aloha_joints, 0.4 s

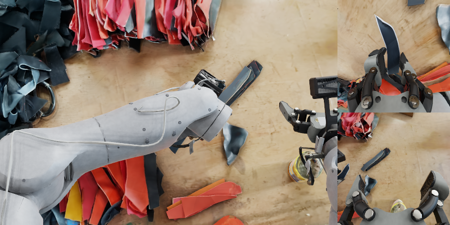R joints -88 -80 92 -125 -76 -3 63, 462 -237 205, 81 14 -57, 16 -99 -2, 121. L joints 14 -83 6 -69 15 33 -70, 426 18 56, 11 7 -99, -53 -84 -12, 26. Camera 191 50 1025, 27 1 -96, 4 -100 0
[0.246, -1.451, 0.108, -1.200, 0.261, 0.569, -1.221, 0.21, -1.543, -1.398, 1.614, -2.189, -1.334, -0.059, 1.099, 1.00]

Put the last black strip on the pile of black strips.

[0.233, -1.499, 0.070, -1.164, 0.306, 0.524, -1.083, 0.20, -1.543, -1.398, 1.614, -2.189, -1.334, -0.059, 1.099, 1.00]
